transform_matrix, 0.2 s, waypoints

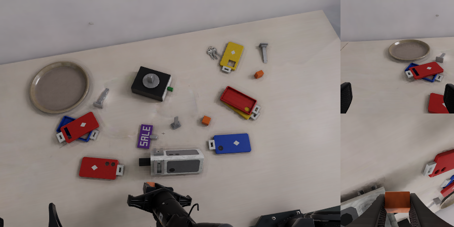R 193 50 68, 56 29 -77, 17 87 45, 23. L 179 316 192, 97 8 -23, 5 -99 -10, 100. Camera 116 11 764, 37 -8 -92, -21 -98 0
right matrix: -0.807 0.174 0.565 0.193 0.390 0.874 0.289 0.050 -0.444 0.453 -0.773 0.068; gripper: 0.023
left matrix: 0.235 0.055 0.970 0.179 -0.088 -0.993 0.077 0.316 0.968 -0.104 -0.229 0.192; gripper: 0.100

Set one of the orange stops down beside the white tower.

right matrix: -0.810 0.031 0.586 0.177 0.203 0.951 0.231 0.028 -0.551 0.306 -0.777 0.064; gripper: 0.000
left matrix: 0.235 0.055 0.971 0.179 -0.087 -0.993 0.077 0.316 0.968 -0.103 -0.228 0.192
